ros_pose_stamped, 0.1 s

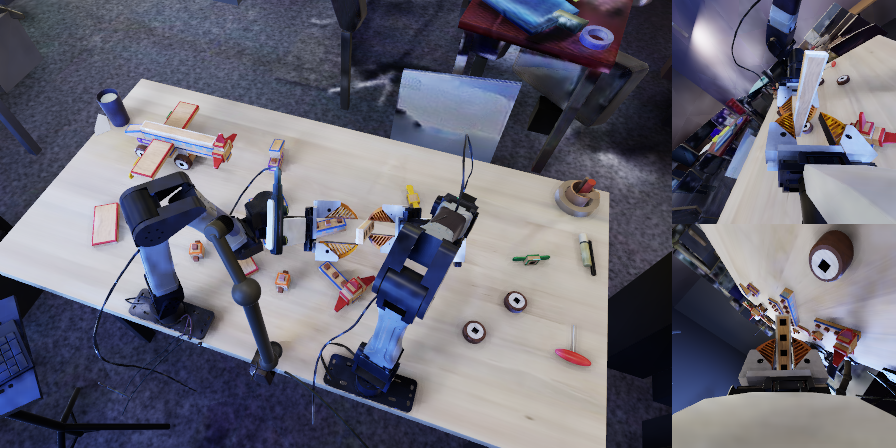R 312 -154 139, 15 86 -48, -74 -23 -64, 31. L 272 -112 163, 31 -95 -4, -75 -22 -62, 56. Camera -246 -248 1037, 51 17 -85, 32 -95 0
right_pose: {position: {x: 0.3121, y: -0.1544, z: 0.1387}, orientation: {x: -0.769, y: 0.385, z: 0.148, w: 0.487}}
right_gripper: {position: 0.0310}
left_pose: {position: {x: 0.2719, y: -0.1122, z: 0.1635}, orientation: {x: 0.410, y: -0.593, z: 0.663, w: 0.201}}
left_gripper: {position: 0.0561}

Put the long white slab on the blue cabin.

right_pose: {position: {x: 0.3122, y: -0.1544, z: 0.1387}, orientation: {x: -0.770, y: 0.385, z: 0.147, w: 0.488}}
right_gripper: {position: 0.0000}
left_pose: {position: {x: 0.2732, y: -0.1130, z: 0.1705}, orientation: {x: 0.403, y: -0.589, z: 0.672, w: 0.198}}
left_gripper: {position: 0.0576}
